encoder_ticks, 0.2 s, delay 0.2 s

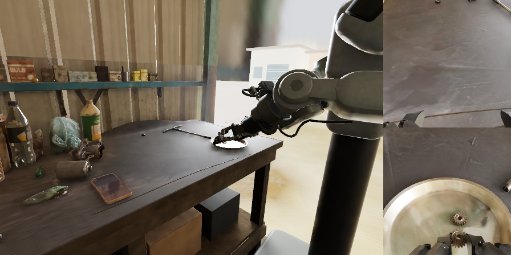R joints 2 32 -70 113 73 -19 13, 468 -39 54, 47 55 -69, 76 -65 0, 19. L joints 117 -68 -72 -136 -23 33 32, 295 330 143, 78 -22 -59, -29 -96 -2, 89. Camera -45 863 355, 65 -71 -26, -73 -68 1
2075,2411,1248,3330,2879,1828,2200,19,3379,1273,1229,497,1792,2423,2416,89

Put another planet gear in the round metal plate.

2059,2441,1240,3297,2868,1846,2201,0,3379,1273,1229,497,1792,2423,2416,89
